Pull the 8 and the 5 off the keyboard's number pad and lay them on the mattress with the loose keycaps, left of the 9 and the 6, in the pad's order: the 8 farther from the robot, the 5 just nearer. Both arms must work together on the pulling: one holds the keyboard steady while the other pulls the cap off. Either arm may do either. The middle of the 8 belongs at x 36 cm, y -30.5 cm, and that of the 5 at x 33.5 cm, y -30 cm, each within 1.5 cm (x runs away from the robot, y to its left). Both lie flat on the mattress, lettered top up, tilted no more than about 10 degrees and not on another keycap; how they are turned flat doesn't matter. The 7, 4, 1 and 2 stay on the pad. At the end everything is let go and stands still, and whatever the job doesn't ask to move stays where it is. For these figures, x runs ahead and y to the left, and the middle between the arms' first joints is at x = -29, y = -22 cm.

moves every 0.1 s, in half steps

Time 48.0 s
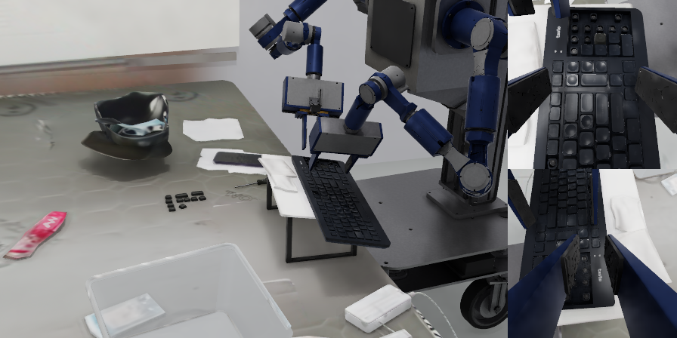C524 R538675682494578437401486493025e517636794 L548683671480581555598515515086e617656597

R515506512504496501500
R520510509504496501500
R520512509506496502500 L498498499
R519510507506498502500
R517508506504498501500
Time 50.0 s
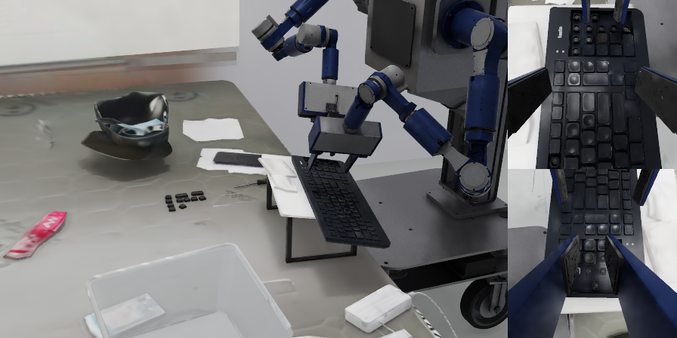C524 R549681686495583444403483485025e519636789 L548683670480581555598515515086e617656597

R504502501502498501500
R504502501
R504502501 L500500500
R504502501
R504502499
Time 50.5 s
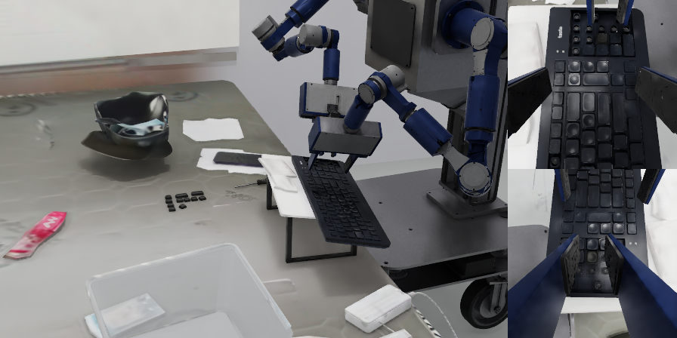C524 R550682687495583445403483484025e519636789 L548683670480581555598515515086e617656597

R504502499501500503500 L498500499
R504502501 L498498499
R504502501 L500498500
R502502501 L500500500
hold
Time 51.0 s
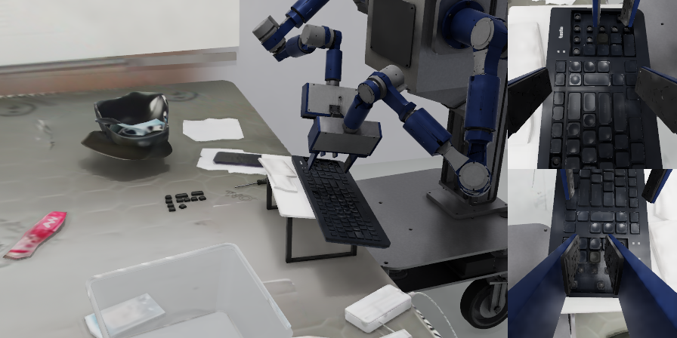C524 R550682687494584446403482484025e520637788 L548683670480581555598515515086e617655597

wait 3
R496508499 L497500501
R492514497 L493500502
R492516499 L492498504
R494510500 L495498502
R496508499 L496502501
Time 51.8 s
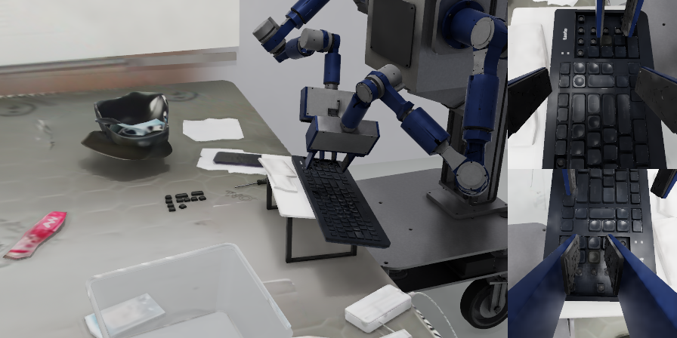C524 R550685686494584445403483484025e520638789 L546683671479581555598515515086e615655597

R496512499 L494506500
R497514501501502498500 L493506502
R497512501 L495506502
R498506499 L497504503
R498504499 L497504501
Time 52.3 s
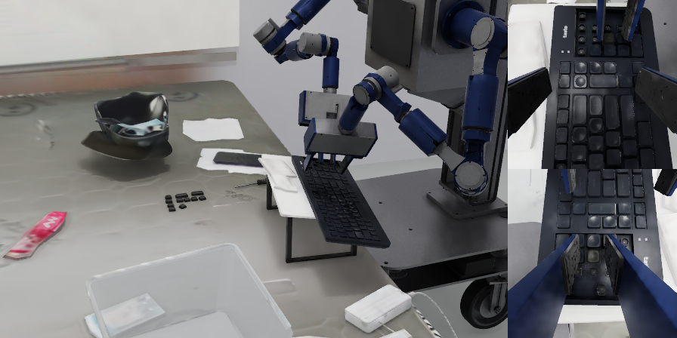C524 R549687686494584446403484485025e520639790 L545684671480581555598515515086e615656598

R498506499 L496506501
R500504500 L496508501
R500504500 L497508501
L499506502
R500502500 L499506502
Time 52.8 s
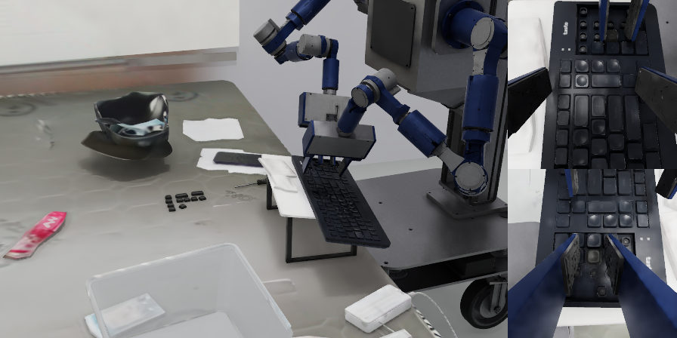C524 R549688686494584446402484485025e521639790 L544686671479581555598515515086e615656598

R497502501 L498506499
R498502499
R500502500 L499502502
R500504500 L499504502
R498504499 L500506500
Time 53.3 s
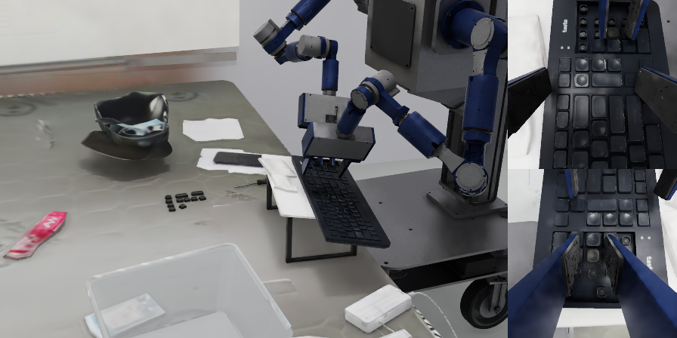C524 R549689686494584446403484485025e521639790 L544687671480581555598515515086e616656598

R500504500 L500506500
R500504500 L500504500
L500504500
L502504501
L502504501
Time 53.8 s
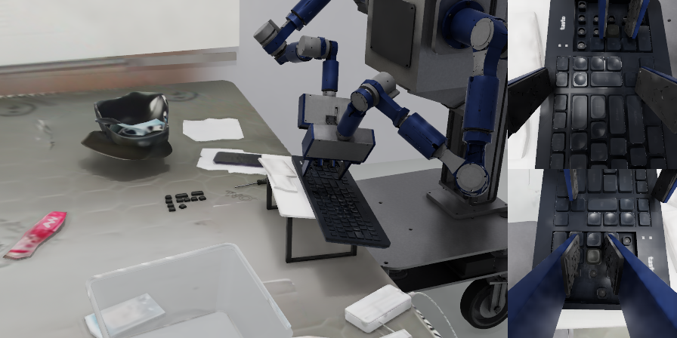C524 R549689686494584446403483485025e521639790 L544688671480581555598515515086e616657599

L502504501
L502504501
hold
hold
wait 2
R497502501 L500504500
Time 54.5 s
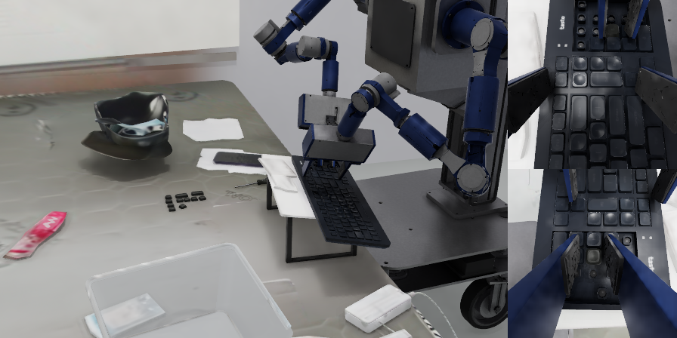C524 R549689686494584446403484485025e521640790 L544688671479581555598515515086e617657599

R496504501 L502508501
R496502499499500502475 L502506501
R498502499500500500475
R495502502500500500486
R497500501499500502486
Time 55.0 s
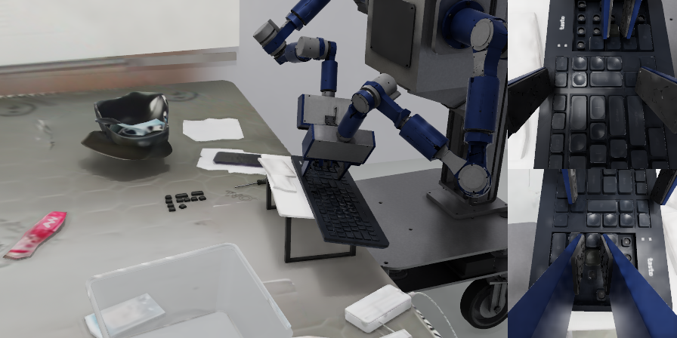C524 R548689686494583445403483485014e521640791 L544688671478580555598517514086e617657599

R500500500500500500486
R501496498
R501496498
R501494498
R501496498
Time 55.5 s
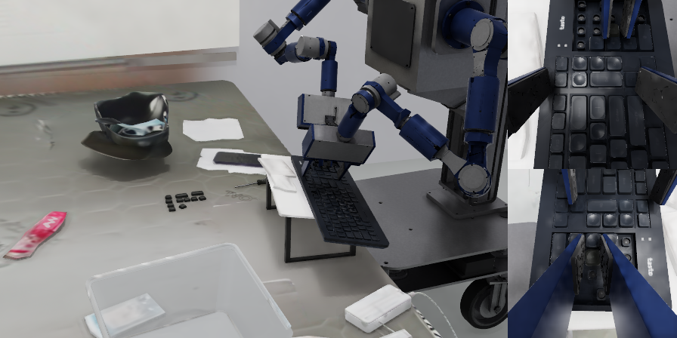C524 R548689686494583445402484485014e521640791 L544688671478580555598517514086e617657599

R501496498
R501496498
R501496498
R500494500
R501494498
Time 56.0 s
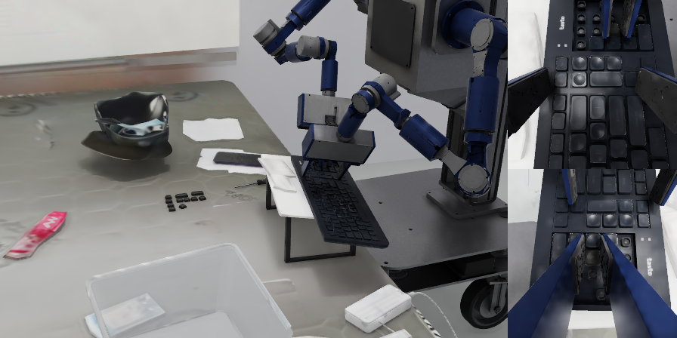C524 R548689686494584446402483485014e521639790 L544688671478580555598517514086e617657599

hold
R500496500
R502494501
R503494499
R501494498
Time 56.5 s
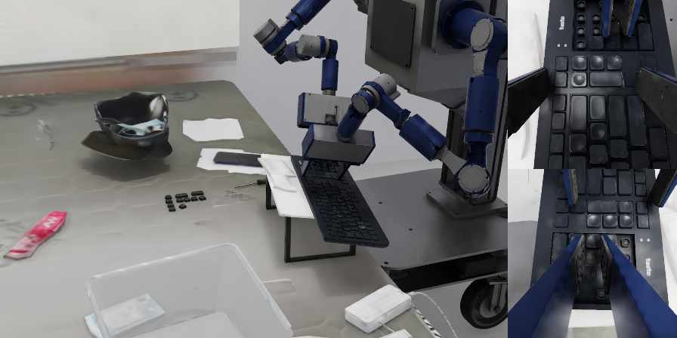C524 R548689686494584446403483485014e521639790 L544688672478580555598517514086e617657599

R500494500
R501494498
hold
hold
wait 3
R503488503500500500507
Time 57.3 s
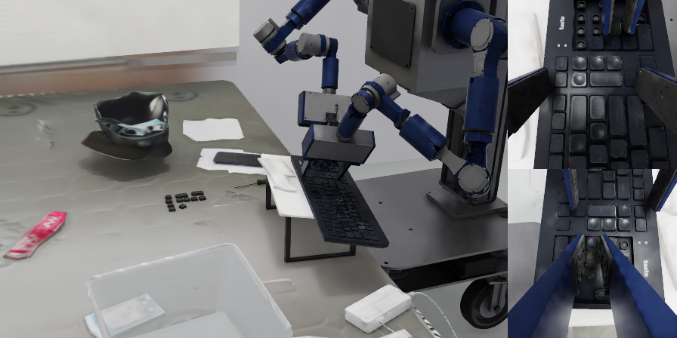C524 R548687686494584446403483485014e520638789 L544688672478580555598517514086e617657599

R504476506
R503472503
R501482503
R501494503
hold
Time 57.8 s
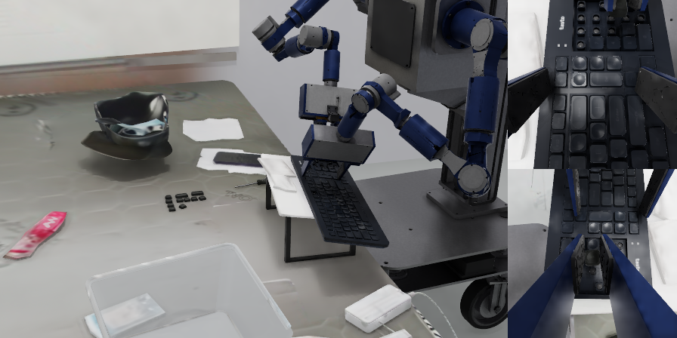C524 R549683687494584446403483484014e519637789 L544688672478580555598517514086e617657599

hold
hold
R468496501500510500500e498500506
R388484510498534495500e487502529
R304472529495558490500e478504556
R264470559495570490500e475502568
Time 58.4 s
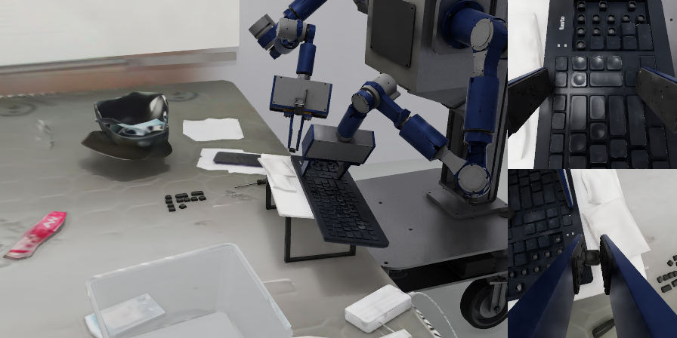C524 R520677690482583447402488515014e517637795 L544688672478580555598517514086e617657599

R283470576495564492500e479500565
R359480561496542494500e486498544
R446494525499516497500e496498518
R492500504
hold
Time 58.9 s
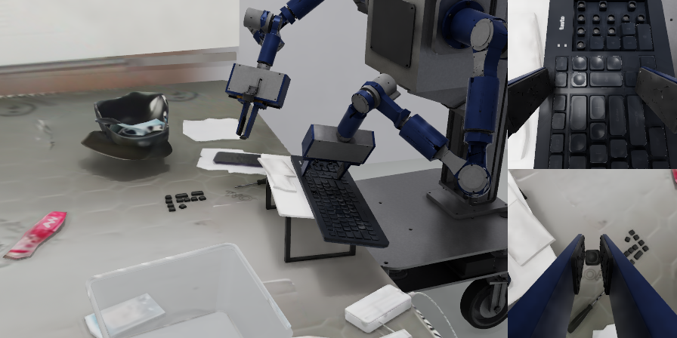C524 R494674700471582452409492541014e514636804 L544688672478580555598517514086e617657599

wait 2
R491502497498502499500e501502498
R468506484494508498500e505506491
R439516469492514497500e511510481
R415528465490520498500e517514470
R401546468491524497500e521518467
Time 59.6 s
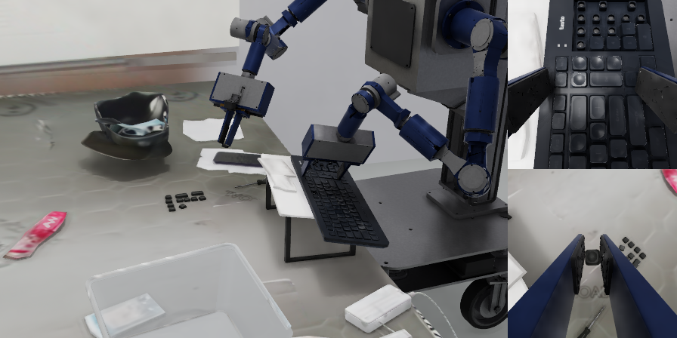C524 R479679694467580450415497552014e516639800 L544688672478580555598517514086e617657599

R396566477493526495500e525518460
R403586490497524497500e528518459
R420604505501522496500e529518462
R445614512504518495500e528516463
R469612516504514495500e527514467
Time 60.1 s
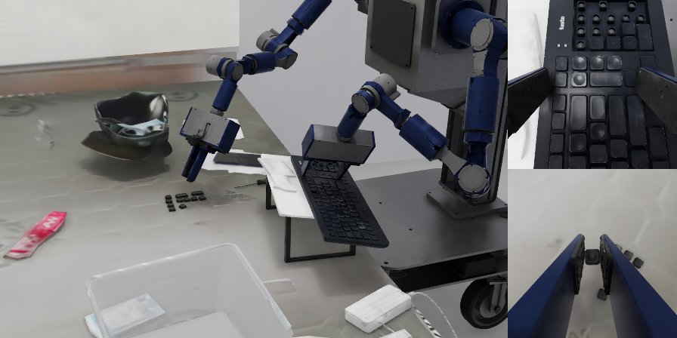C524 R457704694460581457427500569014e523643790 L544688672478580555598517514086e617657599

R489602519506510494500e523512472
R501580515506506496500e516506478
R504546508e510504489
R501518503e504502495
R499504502
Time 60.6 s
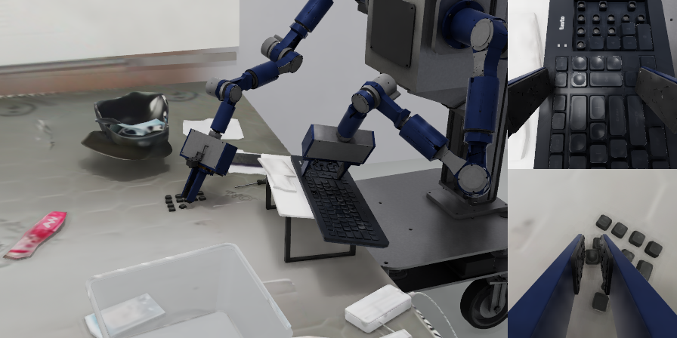C524 R456719696460583461430500571014e527645786 L544688672478580555598517514086e617657599

hold
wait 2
R504506501
R505510504
R503512503
R502512501
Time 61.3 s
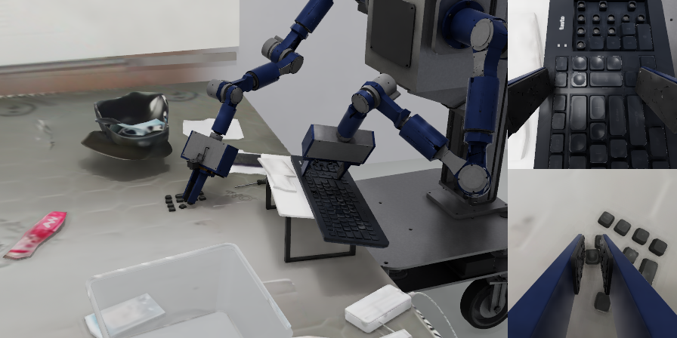C524 R457720696460583461430500571014e527646786 L544688672478580555598517514086e617657599

R502510501
R502508501
R500504500501502498514
R500502500501502498507
hold
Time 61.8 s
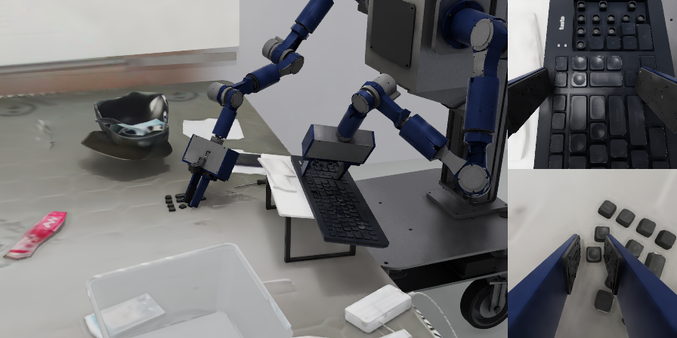C524 R457723697461584462430500572023e528646786 L544688672478580555598517514086e617657599

hold
hold
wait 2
R500490500
R499482502
R498476499500500500504
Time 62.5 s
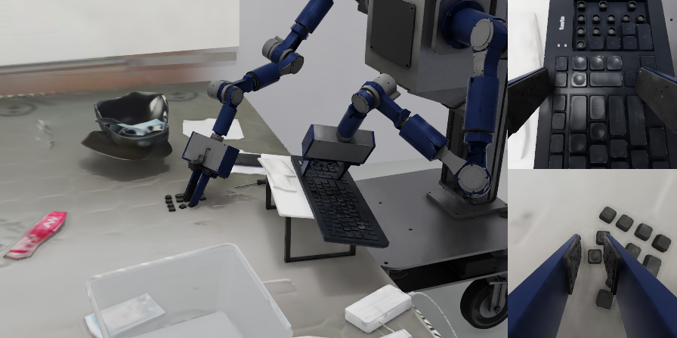C524 R458720697461584462430500572023e527646786 L544688672478580555598517514086e617657599

R498474499
R500474500
R500486500
R500498500
hold
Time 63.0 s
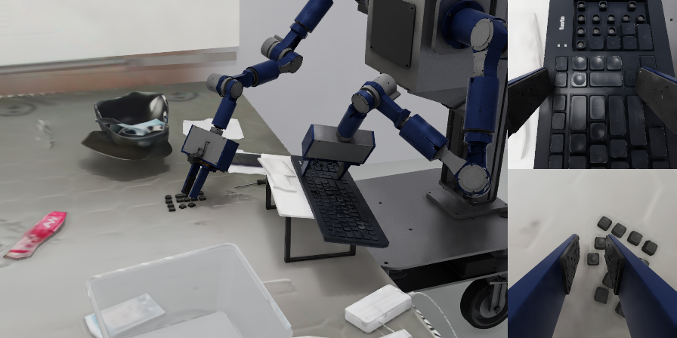C524 R457716697460583462430500572025e527646787 L544688672478580555598517514086e617657599

hold
R501492503500500500513 L498492499
R505486504500500500513 L496482501
R506480506500500500529 L499478496
R505476508500500500526 L503476492
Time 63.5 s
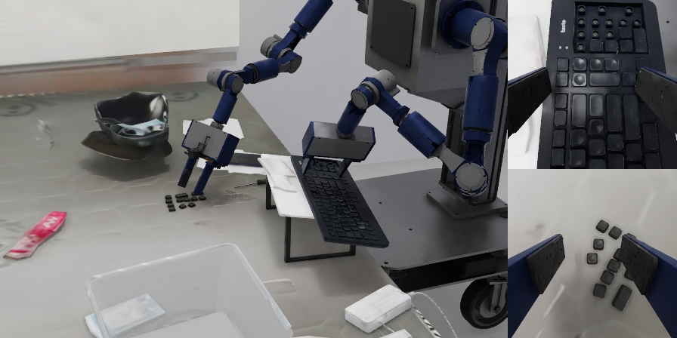C524 R457712697460583462430499572061e526646789 L545686671480581555598515514086e616656598

R508476507500500500506 L505474493
R505486504 L504484495
R504488506500500500522 L503486491
R508482507500500500522 L505480487
R508480507500500500506 L505478485
